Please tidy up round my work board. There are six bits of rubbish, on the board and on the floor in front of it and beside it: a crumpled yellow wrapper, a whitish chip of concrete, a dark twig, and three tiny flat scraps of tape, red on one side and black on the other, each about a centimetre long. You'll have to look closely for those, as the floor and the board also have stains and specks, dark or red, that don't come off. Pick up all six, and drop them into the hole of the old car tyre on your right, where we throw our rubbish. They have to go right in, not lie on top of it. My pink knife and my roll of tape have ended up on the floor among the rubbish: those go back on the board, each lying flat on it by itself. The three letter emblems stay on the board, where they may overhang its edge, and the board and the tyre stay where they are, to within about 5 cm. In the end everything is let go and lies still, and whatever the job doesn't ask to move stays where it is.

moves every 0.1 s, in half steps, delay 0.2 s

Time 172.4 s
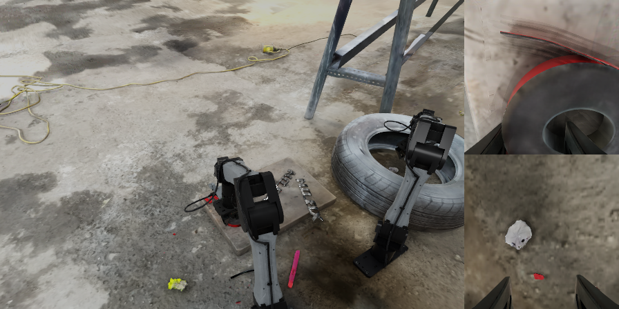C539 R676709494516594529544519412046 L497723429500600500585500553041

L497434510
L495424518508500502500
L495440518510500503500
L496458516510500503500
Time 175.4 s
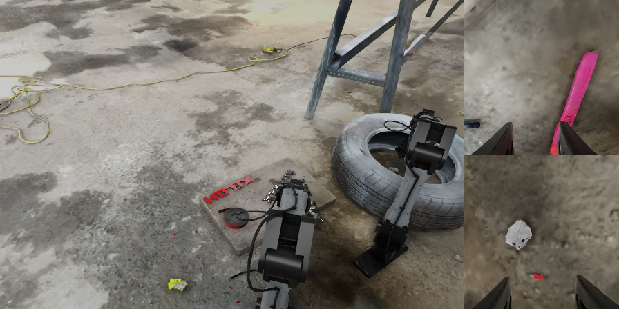C539 R676709494516594529544519412046 L544718394501600502598500481033

L512524475495518504500
L501520482495510504500
L495520488495506504500
L492520489495504504500
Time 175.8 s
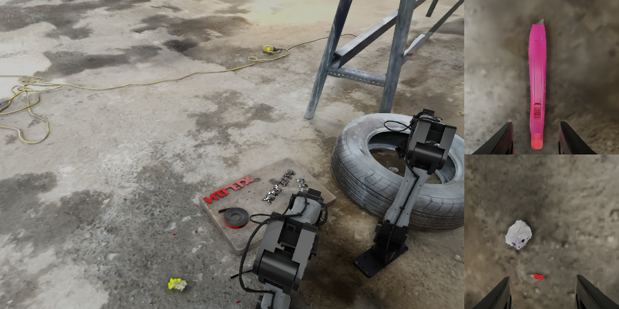C539 R676709494516594529544519412046 L549719390501600502595500468033

L492520489495504504500
L492520489495504504500
L493516492496504503500
L496510495
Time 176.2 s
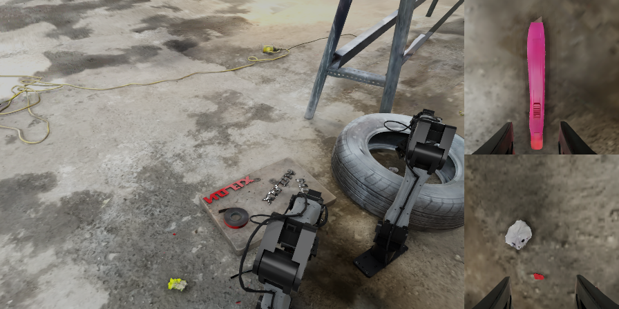C539 R676709494516594529544519412046 L548721389500600501594500467033

L496506498
L498504499
L498504499
L498504499
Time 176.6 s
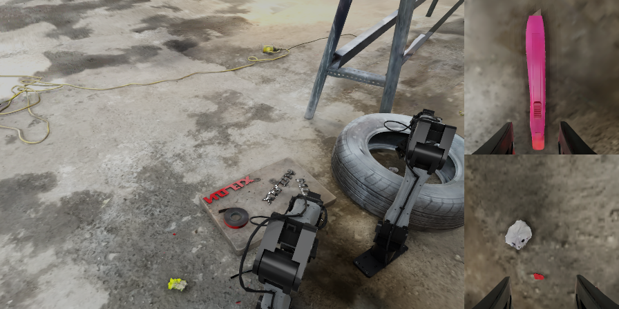C539 R676709494516594529544519412046 L548721389500600500594500466033

hold
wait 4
L501516503
L500532504
L498542499
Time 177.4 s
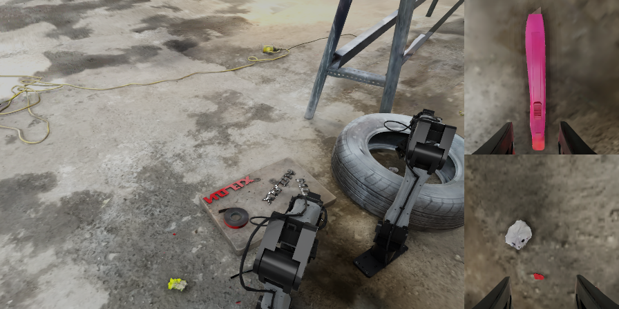C539 R676709494516594529544519412046 L548722389500600501594500466033

L497544496
L499536497
L499530497
L497520496
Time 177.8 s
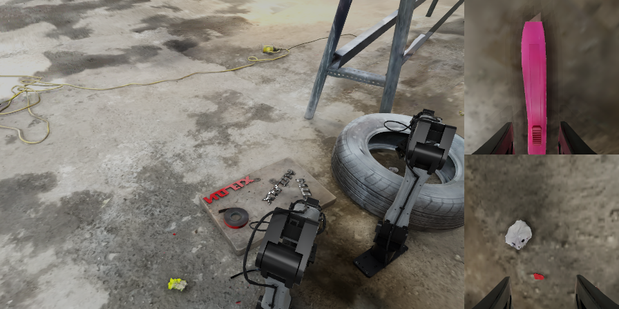C539 R676709494516594529544519412046 L549730389500600500594500466033

L497514494
L497506494499500502495
L497506494499500502495
L496506495499500502494
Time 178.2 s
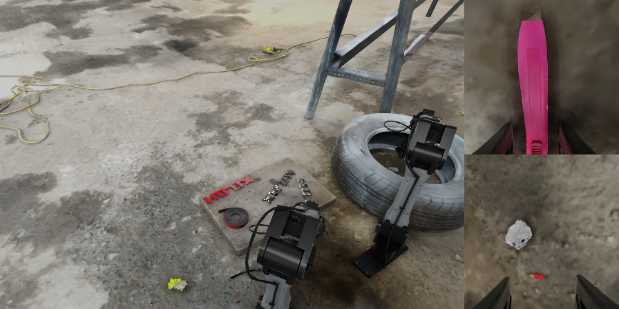C539 R676709494516594529544519412046 L549732389501600500594499466030

L493506496499498502494
L493506496500498504494
L494506494498500504494
L491506495498500504494
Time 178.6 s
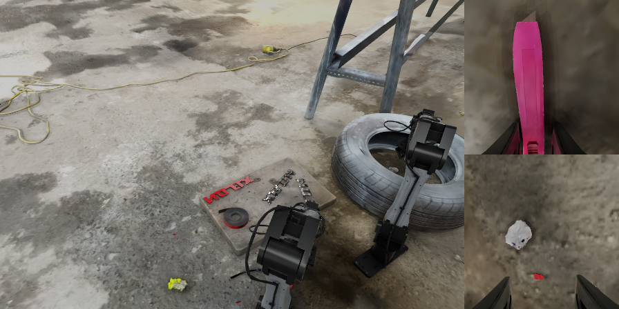C539 R676709494516594529544519412046 L549732389502600500594499466022

L491506495498498504494
L494506494498500504494
L494506494498500504494
L494506494498500504495
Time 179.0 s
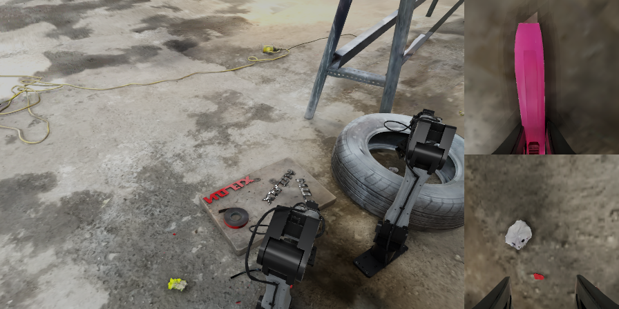C539 R676709494516594529544519412046 L549732389502600501594499465014

L492506493498500504495
L492506493498498504495
L493498496498498504507
L495490497
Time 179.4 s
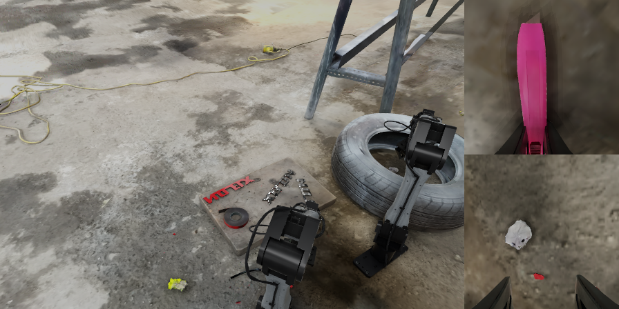C539 R676709494516594529544519412046 L549732389502600501594499465014

L495468497
L497448501
L502434513
L510422528514500496500
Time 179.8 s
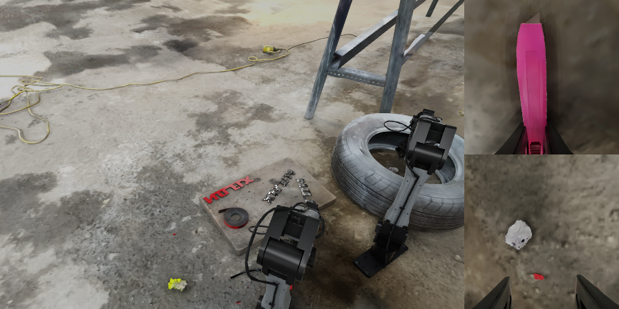C539 R676709494516594529544519412046 L547730386498600494594499466014

L510440528514500496500
L507458524514498496500
L505472519511498497500
L504474518510500499500
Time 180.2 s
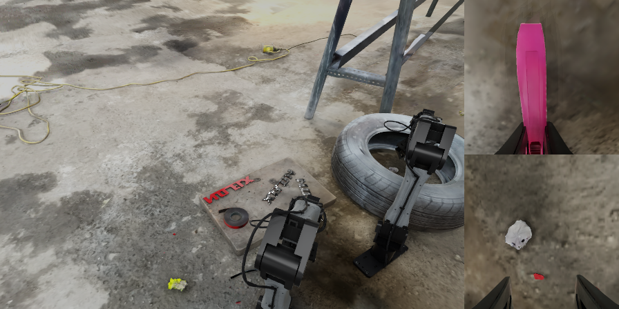C539 R676709494516594529544519412046 L548724387499600496594499465014

L505474516510500499500
L504474518510498499500
L503478515508498498500
L501488510
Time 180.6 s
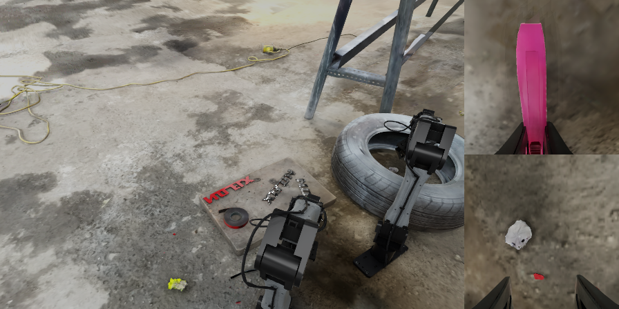C539 R676709494516594529544519412046 L548722389500600499594500465014

L501494503
hold
hold
hold
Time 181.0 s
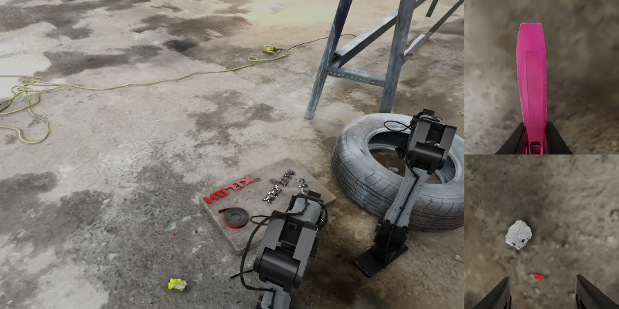C539 R676709494516594529544519412046 L549721389500600500594500465014

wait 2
L497500510500502500504
L493500521500504500500
L483496548500512500500
L475498571496520503500
L465496597495536504500
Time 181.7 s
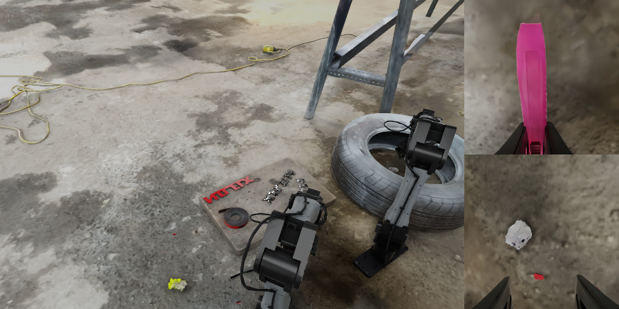C539 R676709494516594529544519412046 L548719393501600503594500466014

L459494612495548504500
L453494622496558503500
L455498623496566503500
L461514608495566502500
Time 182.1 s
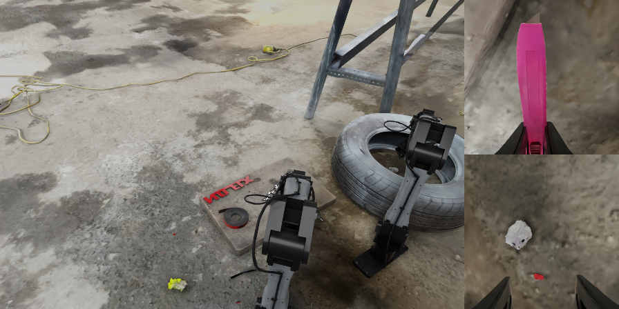C539 R676709494516594529544519412046 L542716413500600503588501453014

L467528594495564502500
L476534560492550502500
L484536537492540502500
L492538514493526501500
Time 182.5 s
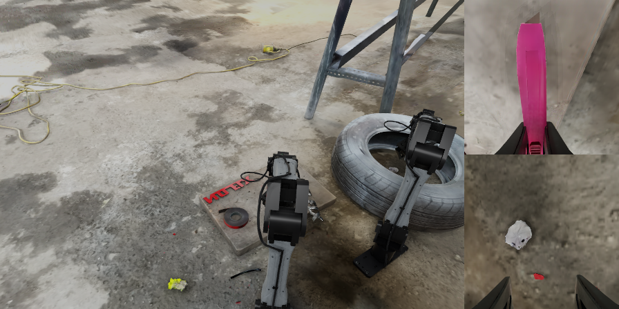C539 R676709494516594529544519412046 L535716431500600503571502429014

L495542504494516499500
L496542498494508499500
L496546495493506501500
L497546489488504500500
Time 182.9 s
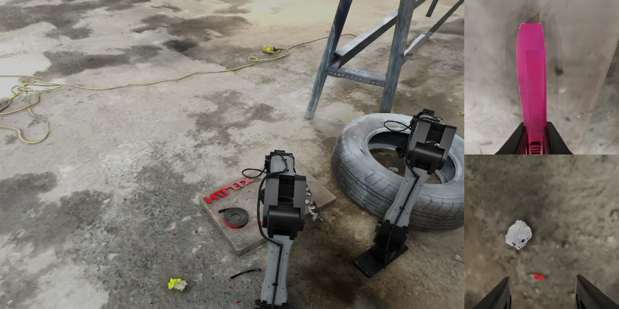C539 R676709494516594529544519412046 L535717433500600504565503424014

L495544484488504500500
L497540485488502500516
L497538485489502499516
L496536486489502499510
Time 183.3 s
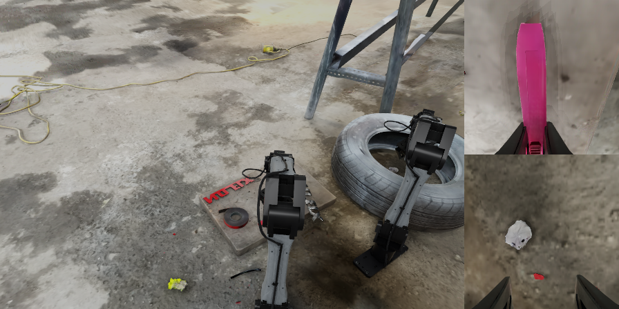C539 R676709494516594529544519412046 L535719434500600504565503424019

L496536486489502499500
L498530487491502500500
L500520491
L502500496
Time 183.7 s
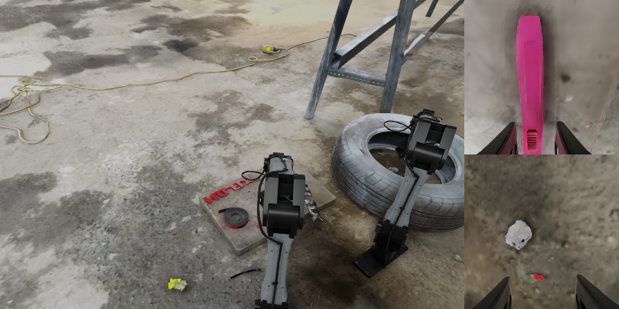C539 R676709494516594529544519412046 L534722432499600500565501424029

L501488498
L500470500
L501452503
L501434510
